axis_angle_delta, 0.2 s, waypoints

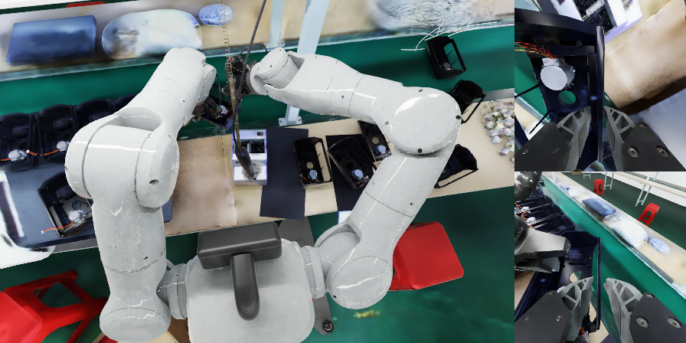R 551 -6 297, 49 54 -68, 79 -61 9, 23. L 495 97 247, 18 10 -98, -80 60 -8, 17. Camera 36 -24 965, 32 -5 -95, -14 -99 0

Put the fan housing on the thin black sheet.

right position: 2.2 2.6 -2.4; rotation: 0.83 0.05 0.56 0.7; gripper: 2.2
left gripper: 0.0
